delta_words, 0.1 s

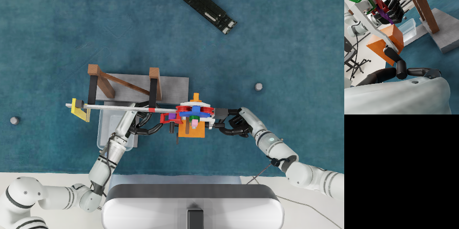R 148 1035 162, -97 24 -8, 7 56 82, 17, tips 2 105 106, -9 120 135, -14 82 80, -29 82 69, -48 84 66. L -31 959 170, 98 -22 -2, 3 7 100, 26, tips -5 98 110, 14 119 137, 14 82 75, 29 81 63, 47 85 58. Camera 1135, 0 98 19, 100 0 0

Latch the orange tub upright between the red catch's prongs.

R left 1 up 1 near 16 tipaway 0 close 17t500500500m500500500 L right 3 down 3 near 1 tipright 4 close 16t500499501i500499500
